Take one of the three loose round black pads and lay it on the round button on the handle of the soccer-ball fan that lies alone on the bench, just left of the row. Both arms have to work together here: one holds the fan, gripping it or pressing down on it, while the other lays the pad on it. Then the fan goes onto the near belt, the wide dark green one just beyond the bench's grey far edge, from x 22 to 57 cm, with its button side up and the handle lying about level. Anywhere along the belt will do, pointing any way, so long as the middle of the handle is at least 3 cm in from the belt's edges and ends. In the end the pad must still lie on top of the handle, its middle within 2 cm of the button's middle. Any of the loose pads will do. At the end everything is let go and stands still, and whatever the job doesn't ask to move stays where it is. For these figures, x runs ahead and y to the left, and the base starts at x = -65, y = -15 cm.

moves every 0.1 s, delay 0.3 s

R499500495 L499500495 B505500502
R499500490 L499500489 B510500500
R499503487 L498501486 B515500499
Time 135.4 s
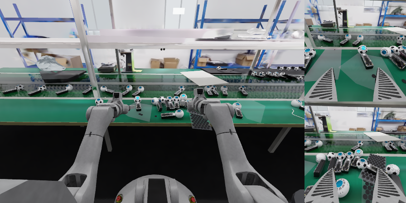C529 R568607442502542591600498499119e556590286 L455615440504547588600497497119e441591284 E500530

R498504487 L498502486 B519500499
R498503486 L498502486 B521500498
R498503486 L498502486 B522500498
R498504486 L498502486 B522500498
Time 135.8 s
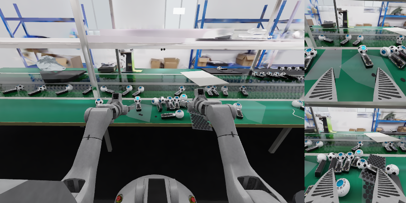C529 R568606440502542591600498499119e556591284 L455614437504547588600498497119e441592282 E500530

R498504486499499500500 L498502486500499500500 B522500498
R498504486 L498502486 B522500498
R498504486 L498502485 B522500498
R497504486 L497502485 B522500498
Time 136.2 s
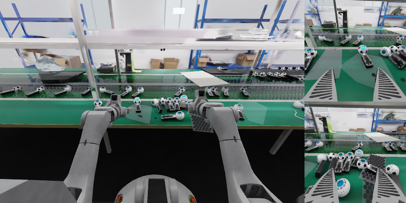C529 R567609435501542591600498499119e556596280 L454617432503546588600498497119e440597277 E500530

R497504486 L497502486 B522500497
R497504487 L498502486 B522500497
R497504487 L498502486 B522499498
R497503486 L497502486 B522499498
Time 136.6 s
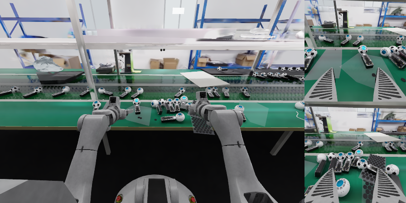C530 R563609428501542591600498500119e552598274 L450618424503546589600498498119e437599270 E500530

R497503486500499500500 L497502485499499500500 B522499498
R498504486 L498502485 B522499498
R498503486 L498502486 B522499497
R497502487 L498502486 B522499498
